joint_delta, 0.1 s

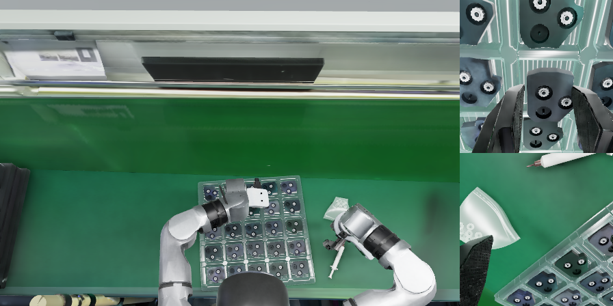R joints -101 -83 96 -16 -105 -70 -25, 228 -231 88, 0 0 -100, -75 67 0, 82. L joints -89 22 -83 20 -21 68 -61, 299 35 29, -2 1 -100, -99 -10 2, 33. Camera 56 31 1057, 37 2 -93, 2 -100 -1

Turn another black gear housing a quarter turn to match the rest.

R500500500500500500500501 L502497505508501500507494
